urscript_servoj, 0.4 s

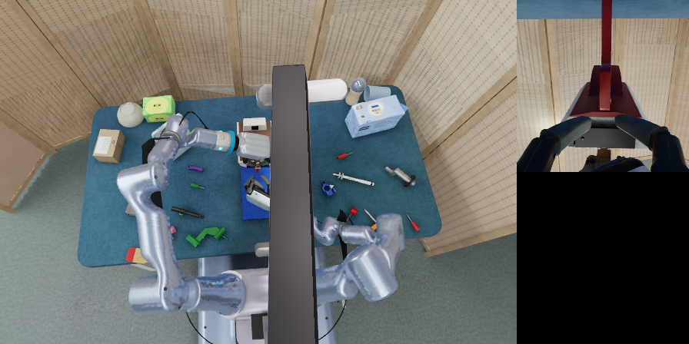R joints 29 -110 23 -78 54 -46 75, 383 -4 159, 99 -5 -9, 5 100 0, 22, tips 3 76 130, 5 122 137, -7 87 84, -25 86 81, -44 91 80. L joints -92 -75 13 -47 130 69 -59, 400 -3 232, -15 -3 -99, -2 -100 3, 17, tips -1 73 134, 1 115 142, 11 83 87, 29 84 82, 48 90 80. Camera -38 22 1253, 37 -2 -93, -8 -100 -1
servoj([0.5085, -1.9219, 0.3968, -1.3592, 0.9463, -0.8091, 1.3126]) # right
rq_move(199) # right
set_thumb([0.003, 0.076, 0.130]) # right
set_index([0.005, 0.122, 0.137]) # right
set_middle([-0.007, 0.087, 0.084]) # right
set_ring([-0.025, 0.086, 0.081]) # right
set_little([-0.044, 0.091, 0.080]) # right
servoj([-1.6013, -1.3151, 0.2311, -0.8195, 2.2754, 1.1991, -1.0369]) # left
rq_move(211) # left
set_thumb([-0.001, 0.073, 0.134]) # left
set_index([0.001, 0.115, 0.142]) # left
set_middle([0.011, 0.083, 0.087]) # left
set_ring([0.029, 0.084, 0.082]) # left
set_little([0.048, 0.090, 0.080]) # left

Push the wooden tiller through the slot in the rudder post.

rq_move(187) # right
set_thumb([0.003, 0.077, 0.130]) # right
set_index([0.005, 0.121, 0.137]) # right
servoj([-1.5957, -1.3398, 0.2332, -0.7610, 2.2781, 1.2218, -1.0614]) # left
rq_move(255) # left
